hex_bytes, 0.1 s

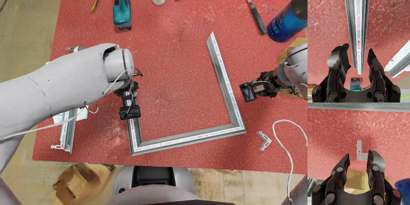R 430 695 216, 1 100 1, -25 0 97, 38. L -108 662 192, 0 100 -1, -99 0 -17, 38. Camera 753, 0 97 22, 100 0 0

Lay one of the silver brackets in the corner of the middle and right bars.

8027FA825807805802AFC800800800800800800AED
